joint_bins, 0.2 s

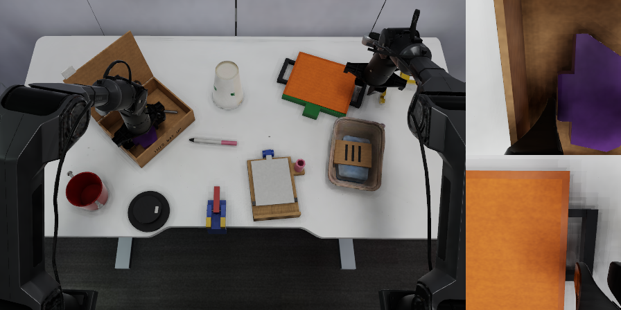R joints -1 155 -121 -3 51 20, 537 -331 57, 16 -4 -99, -35 -94 -2, 22. L joints -10 140 -82 15 31 -70, 419 244 19, 9 10 -99, 72 -70 -1, 69. Camera 10 -2 857, 39 2 -92, 1 -100 -1

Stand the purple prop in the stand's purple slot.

131 110 150 145 128 115 82 127 111 134 118 140 138 73
